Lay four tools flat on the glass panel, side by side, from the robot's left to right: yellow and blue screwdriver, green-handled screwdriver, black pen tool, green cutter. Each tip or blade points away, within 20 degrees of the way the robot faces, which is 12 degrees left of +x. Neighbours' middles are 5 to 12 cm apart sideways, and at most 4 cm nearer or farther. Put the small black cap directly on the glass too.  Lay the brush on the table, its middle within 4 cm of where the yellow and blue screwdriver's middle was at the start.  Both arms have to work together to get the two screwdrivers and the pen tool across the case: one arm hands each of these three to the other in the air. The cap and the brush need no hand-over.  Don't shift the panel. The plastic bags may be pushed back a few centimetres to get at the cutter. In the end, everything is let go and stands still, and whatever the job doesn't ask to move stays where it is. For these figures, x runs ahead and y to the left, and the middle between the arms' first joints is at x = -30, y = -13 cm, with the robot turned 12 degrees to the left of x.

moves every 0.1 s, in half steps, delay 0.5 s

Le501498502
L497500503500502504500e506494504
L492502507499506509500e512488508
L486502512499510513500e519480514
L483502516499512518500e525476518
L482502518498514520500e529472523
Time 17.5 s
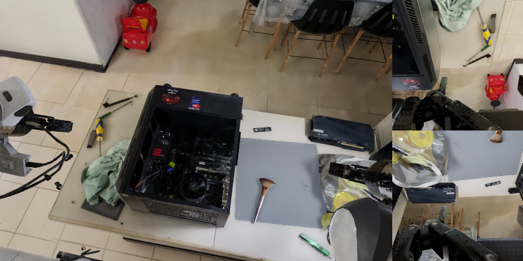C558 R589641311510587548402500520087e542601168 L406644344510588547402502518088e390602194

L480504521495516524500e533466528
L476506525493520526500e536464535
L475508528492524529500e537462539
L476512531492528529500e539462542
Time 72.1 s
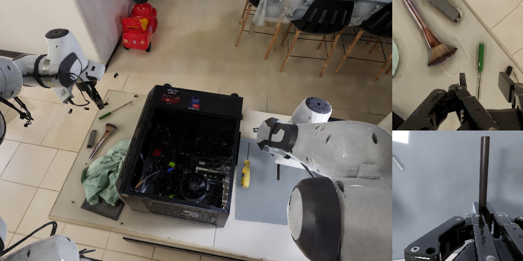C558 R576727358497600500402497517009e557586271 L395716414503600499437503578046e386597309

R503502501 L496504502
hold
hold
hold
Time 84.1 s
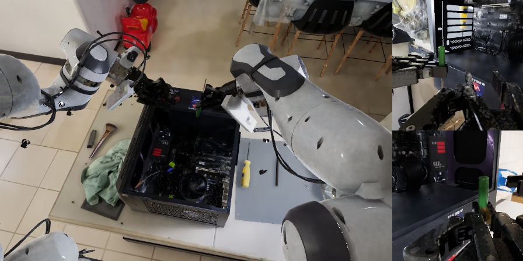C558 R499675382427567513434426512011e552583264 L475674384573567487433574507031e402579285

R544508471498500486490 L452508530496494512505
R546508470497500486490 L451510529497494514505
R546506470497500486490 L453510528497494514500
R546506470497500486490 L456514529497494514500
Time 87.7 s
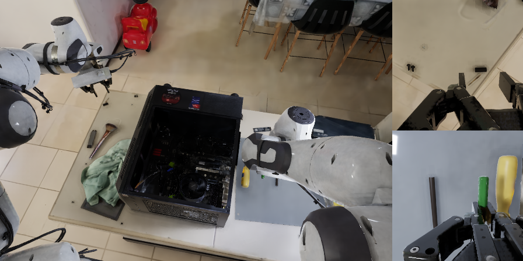C558 R559724348495600500402495517011e556581261 L395717430505600498409504459048e391607319

R505510496 L489506509500498504500
R503510497 L491504506
R502506499 L497504503
hold
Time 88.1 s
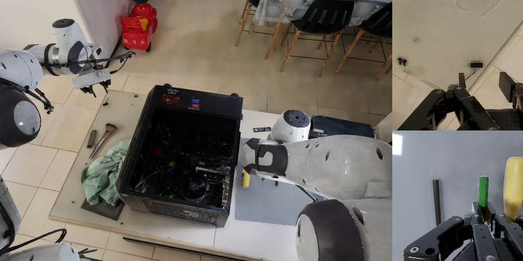C558 R560728347498600500402498518011e556582263 L393720432503600499410502457048e391609321

hold
hold
hold
R500506500499500498490 L498508501
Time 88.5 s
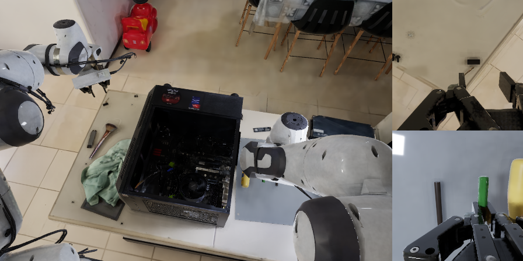C558 R561729347499600500402499518011e556582264 L391721433501600499410500456048e391611322

R500512500 L498518501
R498526501 L499540503501502502493
R499536503 L502552504503502501493
R499526503 L501536502503500501493
R499516503 L498528501502500499495
R498508501 L498522501
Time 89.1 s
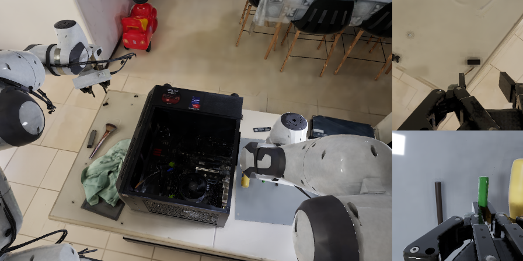C558 R561730346500600499402500518011e556583265 L391722433500600499410500456048e391611322

R497512499 L500534500
R498510501 L499524503
R501506502 L499514503
L501510502
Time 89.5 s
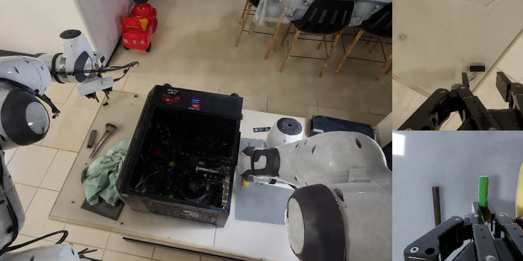C558 R561736346500600499402501518011e555585270 L391731433500600500410500457040e391615325

R498504501 L500518500
R498504501 L499518503
L499510503
R501502502500500500517 L501508502
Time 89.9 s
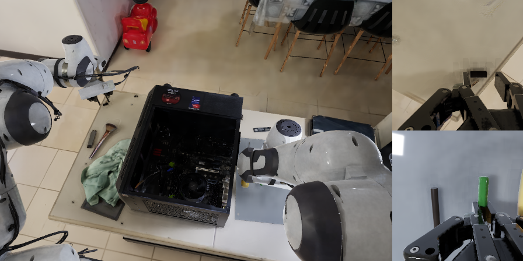C558 R561738346500600499402500518011e555586271 L391736433500600500410500457037e391618326

R499500503500498500517 L500510500
R498500501500500500517 L498508501
R498500501500500500509 L499504503
R499502498 L501500502501500502462
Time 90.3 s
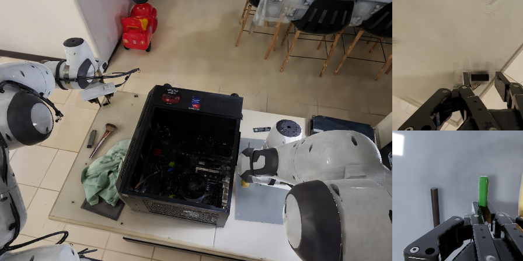C558 R561738346500600499402500518011e555586271 L391739433500600500410500457037e391619327

L500500500500502500462
L500500500500500500466
L498500501500500500476
L502500499500500500478
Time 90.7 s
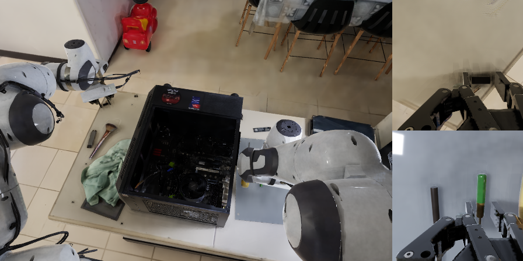C558 R561738347500600499402500518028e555586271 L391741433500600500410500457037e391620327

L502500499500500500478
L500500500500500500478
hold
hold
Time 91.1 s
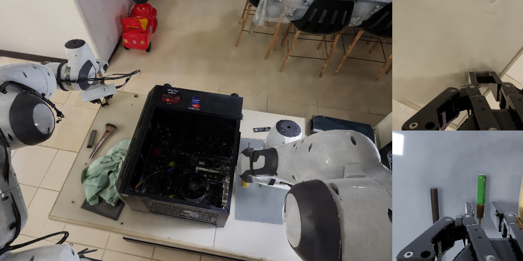C558 R561739346500600499402500517028e555586271 L390741433500600500410500457022e391620327

hold
R502488499 L504482498
R501476497 L507462495
R509454485500506500500 L528428480500502500490
R515440474497512499500 L546410469500504500490
R520448468497516499500 L552422464
R516464470498518501500 L547444466498502501490
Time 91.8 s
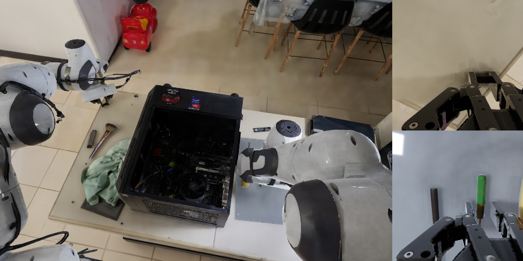C558 R561738346500600500402500517028e555586271 L391741433500600500410500457022e391619327

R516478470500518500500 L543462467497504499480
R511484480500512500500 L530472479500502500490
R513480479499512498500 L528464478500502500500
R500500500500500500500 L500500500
